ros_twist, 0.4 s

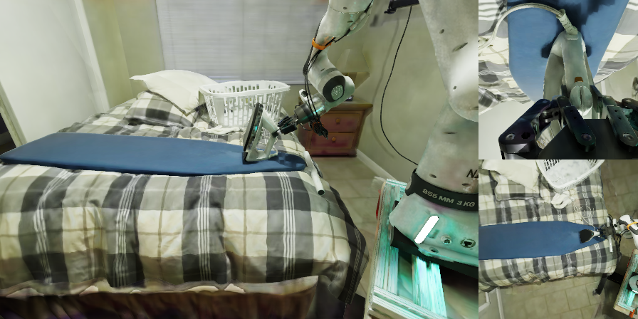R 517 -253 235, 68 46 -57, -55 83 1, 36. Camera 148 587 572, 48 -75 -46, -84 -55 1

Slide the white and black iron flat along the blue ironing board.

twist: {linear: {x: 0.001, y: -0.008, z: 0.100}, angular: {x: 0.00, y: -0.01, z: -0.04}}
gripper: {position: 0.000}
